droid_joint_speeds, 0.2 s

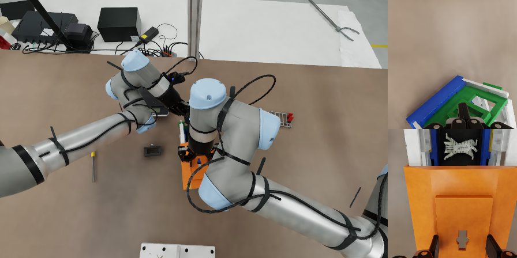R joints 34 -42 92 -108 125 55, 382 -62 138, -28 -3 -96, 13 -99 -1, 58. L joints -46 -158 -24 -166 -145 294, 583 -21 90, -21 -60 -77, -24 -73 64, 0. Camera 255 -28 725, 40 -1 -92, 4 -100 3

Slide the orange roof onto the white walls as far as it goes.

[0.06, 0.06, -0.10, 0.01, 0.03, -0.06, 0.80, 0.00, 0.00, 0.00, 0.00, 0.00, 0.00, 1.00]
